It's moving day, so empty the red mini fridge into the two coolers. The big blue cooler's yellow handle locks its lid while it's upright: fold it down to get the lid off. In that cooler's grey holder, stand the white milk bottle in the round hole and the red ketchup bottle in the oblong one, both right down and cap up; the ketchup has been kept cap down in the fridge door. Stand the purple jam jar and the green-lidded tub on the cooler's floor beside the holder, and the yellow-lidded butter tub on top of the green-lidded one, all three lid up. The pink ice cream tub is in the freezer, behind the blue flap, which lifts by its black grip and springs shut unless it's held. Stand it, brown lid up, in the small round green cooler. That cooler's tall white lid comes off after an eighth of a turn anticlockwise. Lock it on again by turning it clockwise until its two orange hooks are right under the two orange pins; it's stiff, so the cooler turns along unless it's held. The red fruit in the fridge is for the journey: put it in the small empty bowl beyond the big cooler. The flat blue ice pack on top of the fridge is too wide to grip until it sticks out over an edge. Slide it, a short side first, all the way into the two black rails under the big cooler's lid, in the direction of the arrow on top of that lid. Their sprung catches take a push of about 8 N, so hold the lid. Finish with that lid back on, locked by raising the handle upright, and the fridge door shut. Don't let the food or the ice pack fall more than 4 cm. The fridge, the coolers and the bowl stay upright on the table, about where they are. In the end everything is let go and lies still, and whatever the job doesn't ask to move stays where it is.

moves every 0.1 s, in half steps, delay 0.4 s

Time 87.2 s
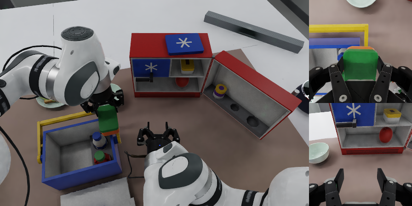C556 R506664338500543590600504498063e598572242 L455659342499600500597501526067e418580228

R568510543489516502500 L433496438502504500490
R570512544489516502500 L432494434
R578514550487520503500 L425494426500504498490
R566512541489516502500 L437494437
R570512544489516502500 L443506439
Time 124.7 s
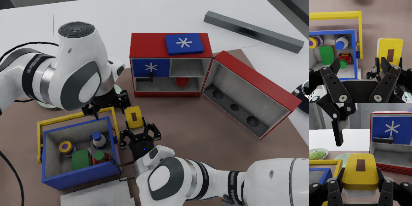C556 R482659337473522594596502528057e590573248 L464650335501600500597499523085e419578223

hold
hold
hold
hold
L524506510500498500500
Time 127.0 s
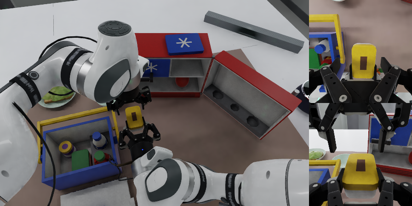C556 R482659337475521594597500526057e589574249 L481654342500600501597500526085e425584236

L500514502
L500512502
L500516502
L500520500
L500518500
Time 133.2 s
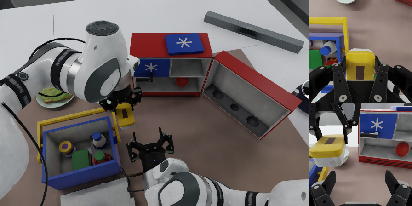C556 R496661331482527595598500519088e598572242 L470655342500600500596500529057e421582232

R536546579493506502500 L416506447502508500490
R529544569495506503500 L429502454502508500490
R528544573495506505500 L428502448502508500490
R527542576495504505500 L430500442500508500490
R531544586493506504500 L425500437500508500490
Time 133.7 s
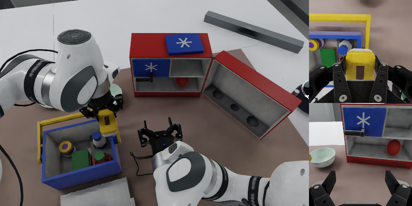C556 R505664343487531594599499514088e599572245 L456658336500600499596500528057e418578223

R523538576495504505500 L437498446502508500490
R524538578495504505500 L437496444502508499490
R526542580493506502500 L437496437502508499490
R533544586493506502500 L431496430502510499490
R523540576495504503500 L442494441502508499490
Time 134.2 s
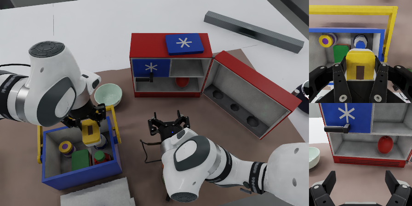C556 R514669355493535593600499508088e597572249 L442659328500600498596501528057e416574213

R526540578495504503500 L456512452504508499490
R530542581493504502500 L470530462504508499490
R538544588493506502500 L479548468502510499490
R531540577495504503500 L483542475500510498490
R530542579495504503500 L490544483500508498490
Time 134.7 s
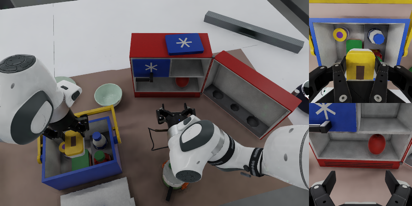C556 R522674366497539592600499503088e596573254 L431660318500600499596501528057e415572203

R532544582495504503500 L492544490502508499490
R538546589493506502500 L495548495502508499490
R529540577496504501500 L499538498502508500490
R513540581 L500544500500508500490
R499538582 L501548502500508500490
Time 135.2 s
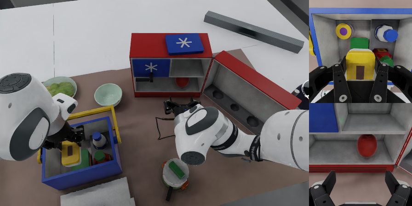C556 R531678377502542591600499499088e594574259 L428669314500600499596500528057e415572199

R492536583 L501554504500508500490
R492534566 L502554507500510500490
R493532548 L504548509498510500490
R492526531 L504538509498510500490
R492522523 L504530509500510500490
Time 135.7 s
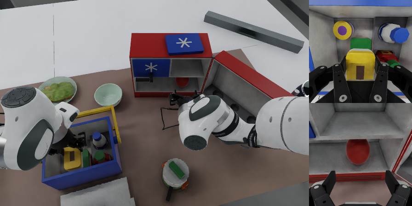C556 R535681389504544590600499496088e592577266 L428678313500600500596500528057e415572200

R493518519 L504524509500510500490
R495518519 L504522509500510500490
R496518517 L504520509500510500490
R497516514 L504520509500510502490
R496510507 L504518509500510502490
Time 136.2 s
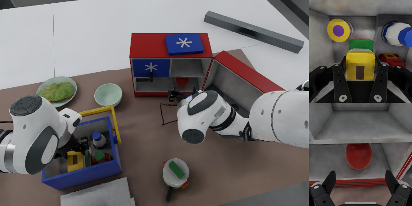C556 R535682392504544590600499496088e589579270 L427686313500600500596500528057e415572203

R497504503 L504514509500510502490
L504508509500510502490
R499494496 L504504509500510502490
R501494496 L504502509500510502490
R501496494 L504502509500510502490
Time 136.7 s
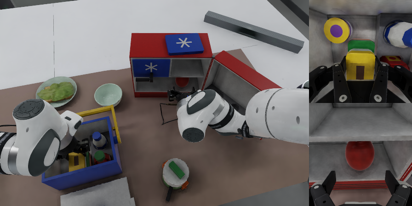C556 R534685395503544590600499497088e588580272 L427689312501600500596499528057e415573205

R501496496 L504502509500510502490
R503496497 L504502509500508502490
R503496497 L502500511500506502490
R503496497 L500500510
R503496497 L498498508
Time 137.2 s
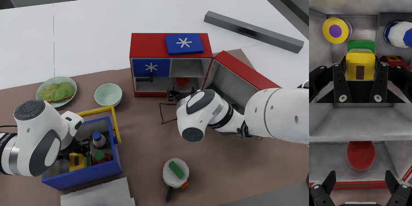C556 R534685395503544590600500497088e588580273 L428690312501600499596499527057e415573205

R503496497 L499498504
R503496497
R503496497
R503496497 L499498496
R503498495 L499498496
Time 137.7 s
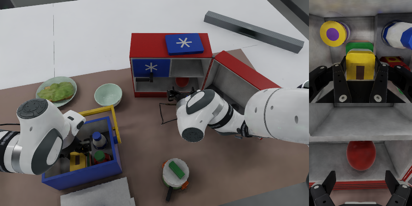C556 R534685395503544590600500497088e588580273 L428690314500600500597500524057e415573206

R503500495 L499498496
R505502495 L499498496
R505502497 L499498496
R503500497
hold
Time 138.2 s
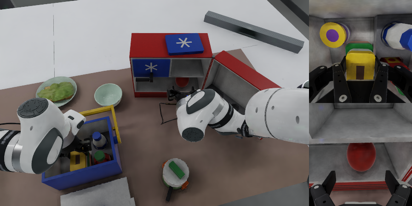C556 R534685395503544590600500497088e588580272 L428690314500600500597500524057e415573207

hold
hold
hold
hold
L498498500502500500514
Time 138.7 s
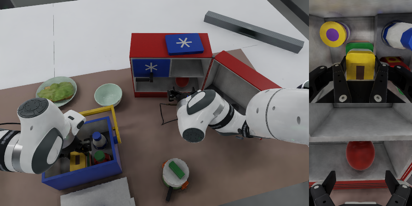C556 R534685394503544590600500497088e589580272 L428690314500600499597500524057e415573207

L498498500502500500512
L498498500502500500512
L498498500502500500509
hold
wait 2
L499502498
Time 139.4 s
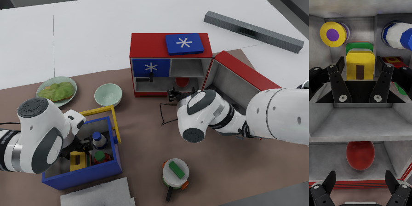C556 R534685394503544590600500497088e589580272 L428690314500600499597500524069e415573207

L499504496
L499504496
L499504498
R501510523 L500474498
R502522544 L500444500
R500526566 L500418500
R496532585 L500402498
R489536596 L502396499
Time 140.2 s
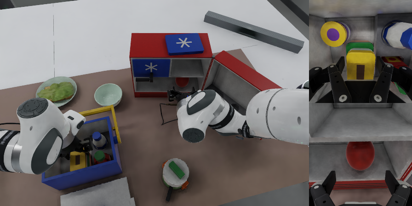C556 R534685394503544590600500497088e588580273 L428689314500600500597500524069e415573205

R484542599 L502398499
R484538576495496503500 L517412481490508498500
R483532553496496501500 L532424462486516497500
R483524535496496501500 L538448464486518497500
R482518522496494501500 L548462464483526496500
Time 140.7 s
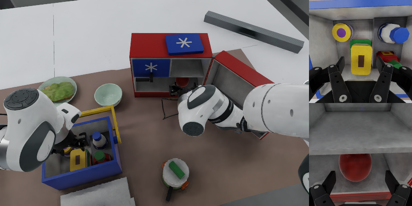C556 R537686404505542590600499495088e587582277 L427673313498600502597502524069e416572198

R485514519496494501500 L552472465476532496500
R486514517496494501500 L549480477472538497500
R490514516 L545486492470542497500
R493514513498498500460 L535494507476532496500
R496510509500500500460 L527504517483520496500
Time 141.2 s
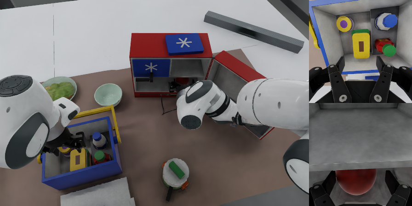C556 R536688409504543590600500495088e585586282 L431663306496600494599505513069e416572194

R497504503500500498460 L518510521488510497500
R498498500500500500460 L514508518492506498500
R501498496500500500460 L513504513492506498500
R501498494500500500460 L512502511494506499500
R501498494500500500460 L512502511494504499500
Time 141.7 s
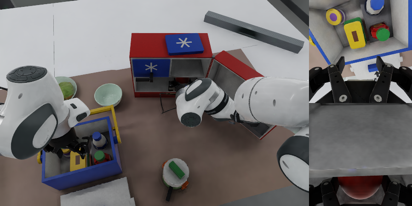C556 R535690411503544590600500497062e584587284 L435660303495599485600505496069e416572197

R501498494 L508504510
R501498494 L504504507
R501498494
R501498494
R501492494 L497498495
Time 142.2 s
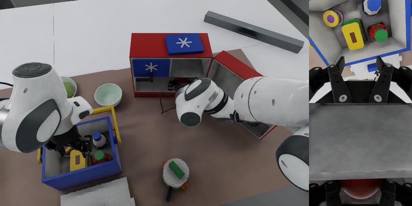C556 R535690412503544590600500497062e584588284 L436661305495598482600504494069e416572200

R501486494 L497496495
R501480494 L497496495
R501474496 L497496495
R502474466 L497496495
R503476437 L499496496
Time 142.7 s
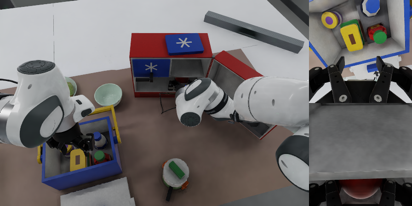C556 R535690412503544590600500497062e584587284 L437661305495598481600504494069e416572203

R505482435 L499496496
R508480417 L499498496
R512478408 L499498496
R514480423504506501490 L499500496
R510476416504508501490 L499502496
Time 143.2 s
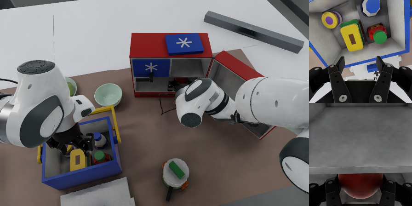C556 R533689407501545589600500499062e585586281 L437661305495598481600504494069e416572203

R507474411504508501490 L499504496
R508476426503508503490 L499504498
R489466436500506500490 L499504498
R470456445496504499490
R450448451493500494490
